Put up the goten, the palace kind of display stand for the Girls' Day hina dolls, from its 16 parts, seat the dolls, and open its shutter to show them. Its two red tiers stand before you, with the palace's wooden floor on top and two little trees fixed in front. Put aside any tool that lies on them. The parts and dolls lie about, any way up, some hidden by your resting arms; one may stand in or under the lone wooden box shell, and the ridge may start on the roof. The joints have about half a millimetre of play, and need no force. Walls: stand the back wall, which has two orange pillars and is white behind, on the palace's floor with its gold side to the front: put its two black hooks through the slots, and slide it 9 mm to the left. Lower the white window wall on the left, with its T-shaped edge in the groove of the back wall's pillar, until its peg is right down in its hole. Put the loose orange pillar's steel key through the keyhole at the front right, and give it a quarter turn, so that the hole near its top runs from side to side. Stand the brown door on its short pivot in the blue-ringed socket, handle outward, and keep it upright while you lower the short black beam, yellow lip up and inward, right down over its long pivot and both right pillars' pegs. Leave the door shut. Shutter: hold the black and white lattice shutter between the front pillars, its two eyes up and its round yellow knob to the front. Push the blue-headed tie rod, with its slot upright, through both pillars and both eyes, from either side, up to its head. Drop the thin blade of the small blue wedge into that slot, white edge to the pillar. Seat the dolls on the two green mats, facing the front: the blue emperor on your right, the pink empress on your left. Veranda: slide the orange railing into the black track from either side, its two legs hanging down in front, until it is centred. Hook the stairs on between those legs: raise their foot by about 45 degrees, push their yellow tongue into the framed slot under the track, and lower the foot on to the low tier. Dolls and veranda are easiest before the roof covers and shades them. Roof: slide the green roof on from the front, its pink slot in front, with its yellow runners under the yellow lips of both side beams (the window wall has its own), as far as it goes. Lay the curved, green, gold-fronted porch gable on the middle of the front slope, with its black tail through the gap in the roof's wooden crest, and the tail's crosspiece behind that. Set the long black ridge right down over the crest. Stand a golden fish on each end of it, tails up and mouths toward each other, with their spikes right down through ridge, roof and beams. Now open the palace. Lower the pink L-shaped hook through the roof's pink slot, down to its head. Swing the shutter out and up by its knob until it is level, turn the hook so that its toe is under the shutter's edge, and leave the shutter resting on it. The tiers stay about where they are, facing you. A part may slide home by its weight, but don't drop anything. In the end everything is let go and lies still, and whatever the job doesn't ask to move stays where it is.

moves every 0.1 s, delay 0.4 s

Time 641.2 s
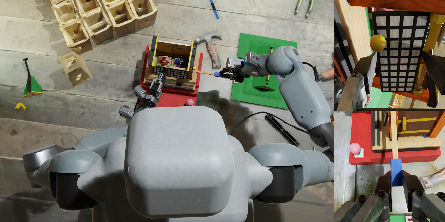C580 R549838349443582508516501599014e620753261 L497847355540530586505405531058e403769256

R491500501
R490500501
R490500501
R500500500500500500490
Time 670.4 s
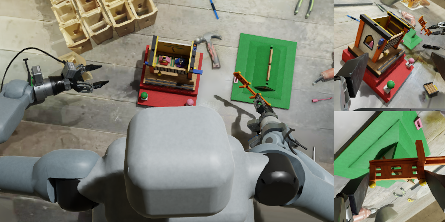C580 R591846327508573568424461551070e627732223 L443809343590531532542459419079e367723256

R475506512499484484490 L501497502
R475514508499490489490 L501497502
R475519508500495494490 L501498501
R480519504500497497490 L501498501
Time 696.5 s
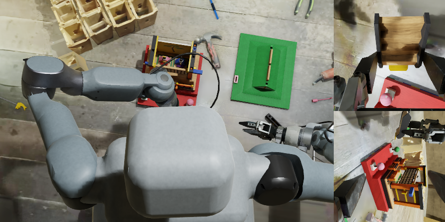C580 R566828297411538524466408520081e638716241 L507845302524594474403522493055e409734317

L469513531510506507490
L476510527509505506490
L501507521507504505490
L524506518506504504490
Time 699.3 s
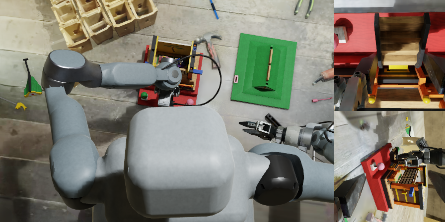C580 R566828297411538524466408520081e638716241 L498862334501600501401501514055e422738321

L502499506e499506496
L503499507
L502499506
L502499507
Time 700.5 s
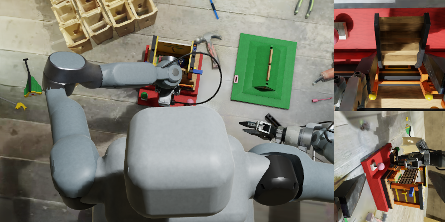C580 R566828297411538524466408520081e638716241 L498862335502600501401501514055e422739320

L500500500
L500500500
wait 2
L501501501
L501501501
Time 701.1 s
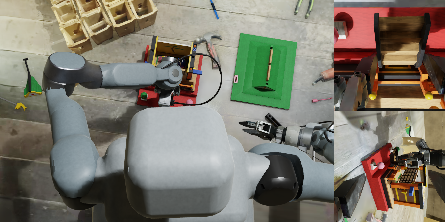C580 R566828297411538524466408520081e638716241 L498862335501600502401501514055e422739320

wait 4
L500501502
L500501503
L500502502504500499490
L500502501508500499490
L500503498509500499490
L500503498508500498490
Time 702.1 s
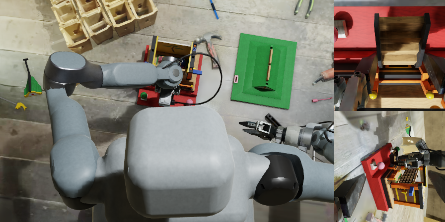C580 R566828297411538524466408520081e638716241 L498863336501600502401501515055e422740320

L500503498509500498490e491509490
L500500500500500500490
L500500500500500500490
hold
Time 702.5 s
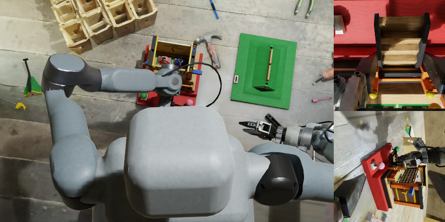C580 R566828297411538524466408520081e638716241 L498864337503599514401501515055e421741319

hold
hold
hold
L499499500
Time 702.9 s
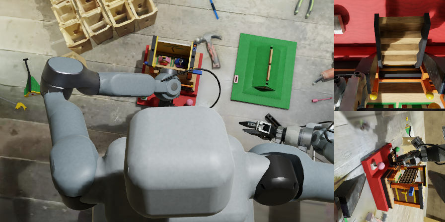C580 R566828297411538524466408520081e638716241 L498864337503598517401500516055e420742318

hold
L499500500503500500490
L499501500506500499490
L499501499508500499490
L499501499508500499490
L500501499508500499490
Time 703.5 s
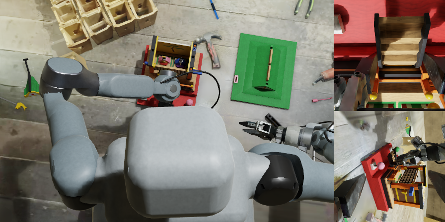C580 R566828297411538524466408520081e638716241 L498864337504598519401501515055e419742317

L500501500508500499490
L499501499507500499490
L499501499507500499490
L500501499508500499490
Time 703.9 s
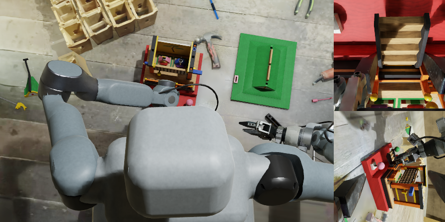C580 R566828297411538524466408520081e638716241 L498865337506595531401501516055e418744315

L500502499508500499490
L500502500507500499490e499510491
L500502500507500499490e499510491
L500502500507499499490
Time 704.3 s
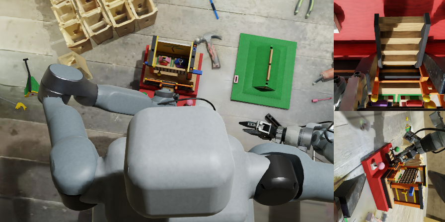C580 R566828297411538524466408520081e638716241 L498865337507591540401501516055e418747313

L499502500508499499490
L499502501508500499490
L499502501507500499490
L500502501507500500490
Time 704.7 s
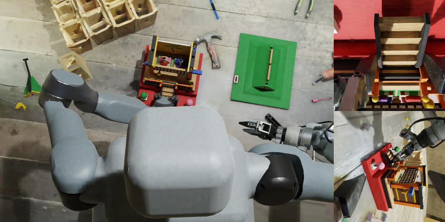C580 R566828297411538524466408520081e638716241 L498866337509586550401501516055e418750310

L500502501508500500490
L500502501508500499490e500513486
L500502501508500499490e498514483
L500502501507499498490
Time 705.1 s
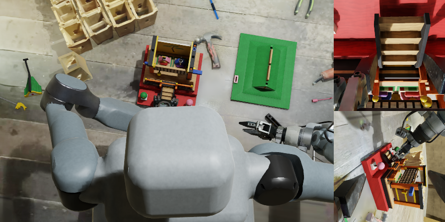C580 R566828297411538524466408520081e638716241 L498867337510580559401501516055e419753307

L500502501507499499490
L500502501507499499490
L500502500508499499490e498516478
L499501500505500500490e495512480
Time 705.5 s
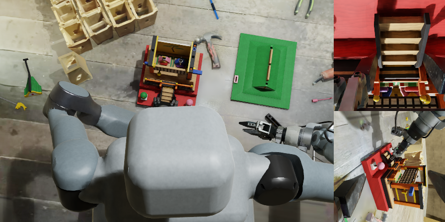C580 R566828297411538524466408520081e638716241 L498867337512573567401501516055e419758302

hold
hold
hold
hold
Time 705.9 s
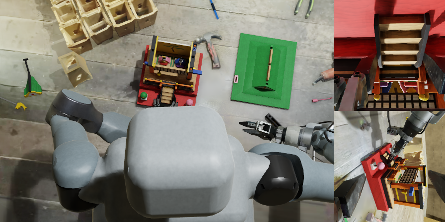C580 R566828297411538524466408520081e638716241 L498868337512566574401501516055e420762298

L500501500499500500514
L500501500499500500509
L500501500500500500507
hold
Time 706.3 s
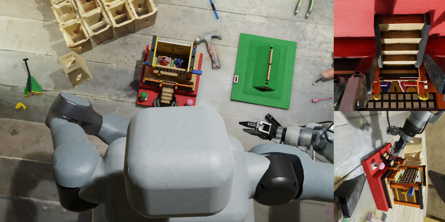C580 R566828297411538524466408520081e638716241 L498868337512566574401501516055e419763296

L499500500
hold
R504502507501501496460 L498489500
R508504514503501492460 L497479500499500499500
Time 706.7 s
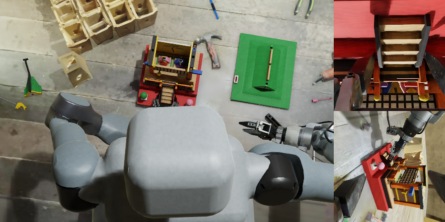C580 R566828297411538524466408520081e638716241 L498868337512566574401501516063e419762296

R512504521505502488460 L497472499498501497517e474490495
R514506525506503485472 L496471498498501495517e470489491
R516508530507504481484 L489479494496502490513
R518508534509505479493 L484485492494504487500
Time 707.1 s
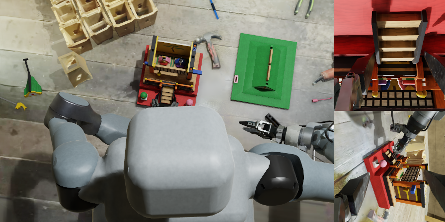C580 R569830301415545527459411518046e639713243 L497863337513567573401501516065e414760296

R519508537509505478500 L473490493492503486500
R520509538509505477500 L475490491492504485500e450469472
R520508541510505476500 L473490491493504485500e453469467
R519508541510505476500 L472490490492503485500
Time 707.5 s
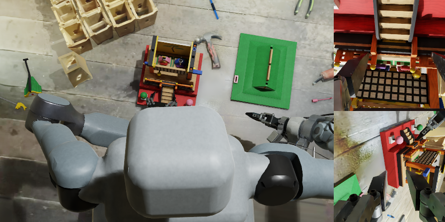C580 R577834313430562537438423513025e641706247 L493856335523569569403514519079e401753292

R518507543510506477500 L473489491492503485500
R519507543510506477500 L472487494493504485500
R520506544511506477500 L471486494493504486500
R520507544511506477500 L467487494493503486500
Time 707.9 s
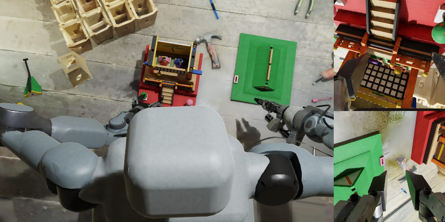C580 R588839328460577550415449510025e641706248 L483853330543569558410538522079e383740283

R517509540509506480500 L467485493493504485500
R517510537508505482500 L463485493493504486500
R514514531505503488500 L461482494492504485500e489481480
R509519526503502493500 L460481493492504485500e492486483
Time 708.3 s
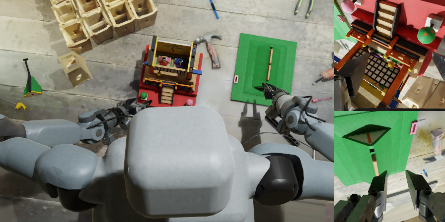C580 R598843345493577563403480512025e637720243 L473846326563562547423560522079e372728274

R509516520502502495500 L459482495493503486500
R506513514501502497500 L462483494493503487500
R504506508 L466486496494502489500
R501502503 L470489498495502491500
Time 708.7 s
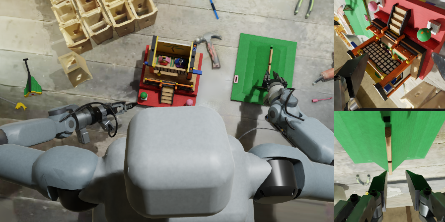C580 R603848358509571570401498516025e630737243 L460837321579550534442579518079e368720268

L478493498496502494500
L484496499497501496500
L493498499
L497501500
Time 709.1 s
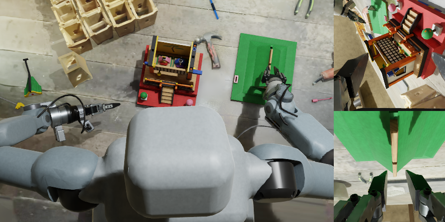C580 R605851362512570570402500517025e627742245 L448830318589537526459590513079e367717266

hold
hold
R500503501
R501505503499500501500
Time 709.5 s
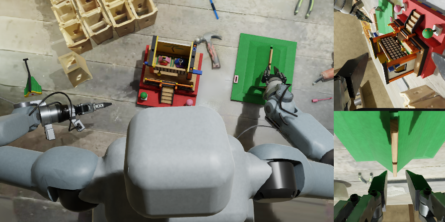C580 R605851362512570570402500517025e627743245 L444828318591534525462592511079e367718266

R501506504
R502504504
R501505503
R501506503
R501506504
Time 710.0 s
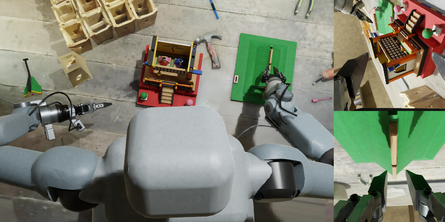C580 R605852363512571569402500517025e627744245 L444828318591535525462592511079e367718266

R501505503499500501500
R501505504
R501504505
R500504505
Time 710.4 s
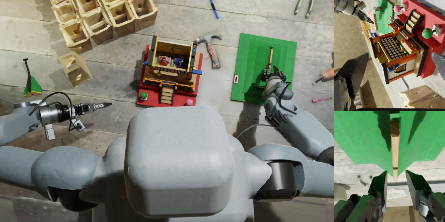C580 R606854364512571569402500517025e626745246 L444828318591535525462592511079e367718266

R501505504
R501505505
R501505504
R501505505
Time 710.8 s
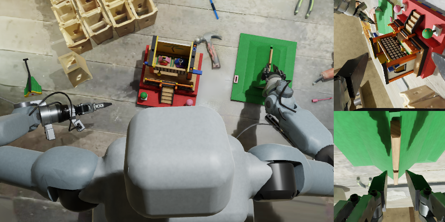C580 R606856366512572569402499517025e625747248 L444828318591535525462592511079e367718266

R501506505
R501505505
R500503502500500500475
R500501500500500500475
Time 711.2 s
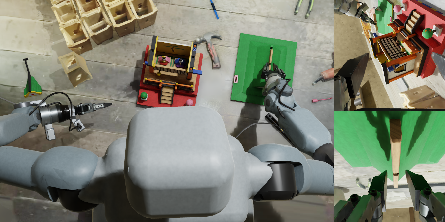C580 R606858368511572569402499517025e623749249 L444828318591535525462592511079e367718266

R500500500500500500485
R500500500500499500493
R500500500500499500493
R500500500500500500493
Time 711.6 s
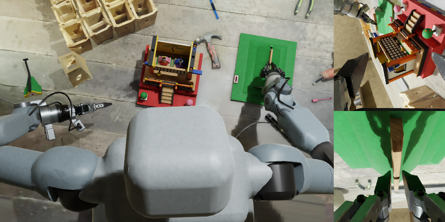C580 R606859369512572569402499517008e622750250 L444828318591535525462592511079e367718266

hold
hold
hold
hold
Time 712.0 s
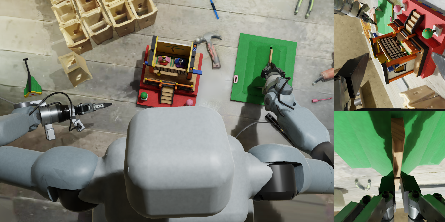C580 R606859369511572569401499517008e623749250 L444828318591535525462592511079e367718266

R497490500500499501493 L495500499504502502500
R495480500501498501493 L489500499509503503500
R491466504503496502493 L481500500514505504500
R487458507504494503493 L476501499516506506500
R474452509505489506493 L470501500520507507500
R464449509506485508493 L467500500524508508500
R458447508507483508493 L467502500523507508500
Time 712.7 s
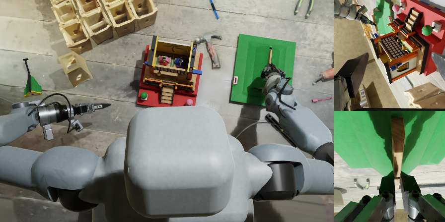C580 R605854368509572569401498515008e626745249 L441828317591534524460589523079e366717266

R458447508507482508493 L468501500522507507500
R456448506507481507493 L473501500518506506500
R457449506507481506493 L477502501515505506500
R456452504507481506493 L485501500511504504500
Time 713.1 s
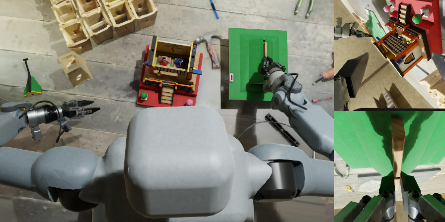C580 R593836370489567573401489496008e633733248 L430828317590536525456572554079e366717265

R456453503507480505493 L488500500508503503500
R456455501507480504493 L494500500504502501500
R455457500507480503493 L498500500e500503494
R454462495506480502493 Le500503493
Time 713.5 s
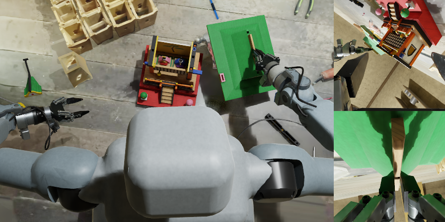C580 R573816370460559571408480465008e637722250 L420829317589537527456554572079e366717264

R454465493505480501493
R453470489505480500493
R451473486505480500493
R449478481504480498493
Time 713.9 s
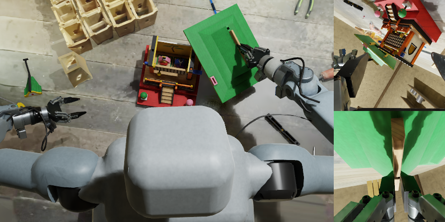C580 R557803369442553562421481442008e638719252 L420829317589536526457552574079e366718263

R448481478504480497493
R446485473504480496493
R445490469503480495493
R444495465502481493493
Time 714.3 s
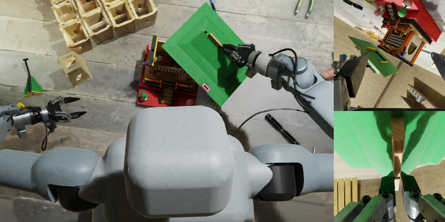C580 R539795362428553546440486421008e637722256 L419829317589536526457552574079e366718262

R443498463502482493493
R447500464501485493493
R453502465501487493493
R462503473501490494493 Le500501494
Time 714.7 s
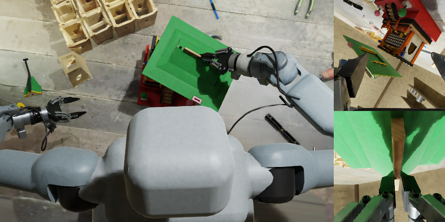C580 R519794350424559527462493408008e634731262 L419829317589536526457552574079e366718262

R468504478500492495493e489507526 Le500502493
R479511492501495497493e492501526
R487518503501496498493
R493520507500498498493
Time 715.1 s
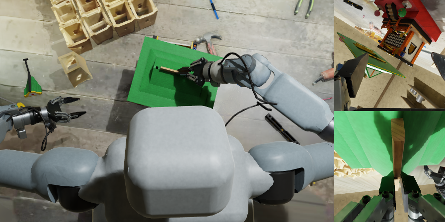C580 R501797337428568514478497402008e628739271 L419829317589537526457552574079e366718262

R493515507500498499493
R495506503e499495513
R498500502e502491510
R500498501
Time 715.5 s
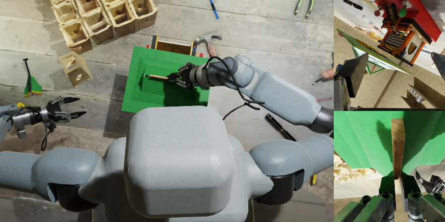C580 R495804336431571511483498401008e624741278 L419829317589536526457552574079e366719261

R499497501
R499497500
R499497501
R499497501
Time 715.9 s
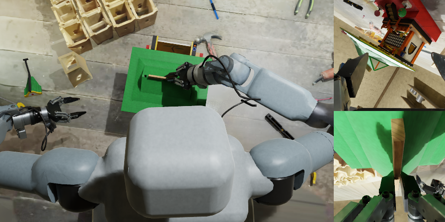C580 R494807337431572510484498401008e623741281 L419829317589536526457552574079e366719261

R498497501
R499497502
R499498503
R499499503
R499499503e502490510
R498498502e502490510
R500498503
R499498501
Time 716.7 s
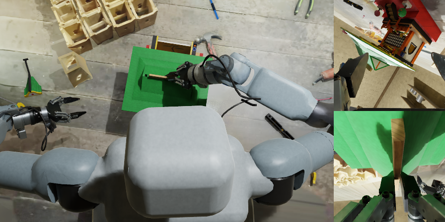C580 R495807338431571510484498401008e623740283 L419829317589536526457552574079e366719261

R499497501
R499497501
R499497501
R499497501
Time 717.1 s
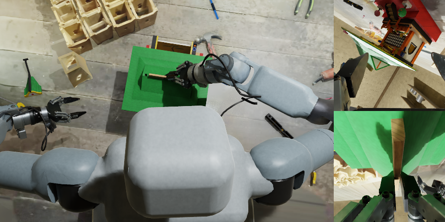C580 R495808338431572510484498401008e624739284 L419829317589536526457552574079e366719261

R499497501
R499497501
R499498500
R499498500
hold
R500499500
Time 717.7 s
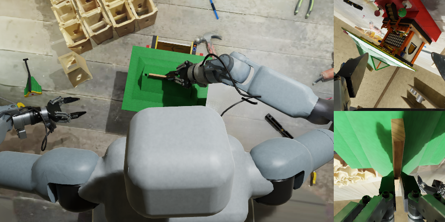C580 R495807338431571510485499401008e624738284 L419829317589536526457552574079e366719261

R501500500
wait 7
R500501500500501499493
R500502499
R498501499
R497499499e500497504
R498499499e500497504
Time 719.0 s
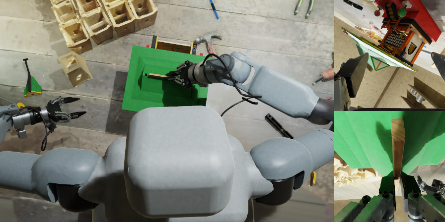C580 R495807338431572510484499401008e624738284 L419829317589536526457552574079e366719261

hold
hold
hold
hold
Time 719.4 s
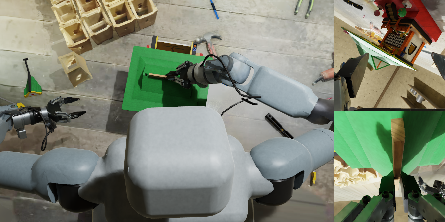C580 R495808338431572510484498401008e624738284 L419829317589536526457552574079e366719261

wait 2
R500500500
R500500501
R501500504
R501501506
R501501507e500493509
R500500507e500492511
R502501509
R503501509
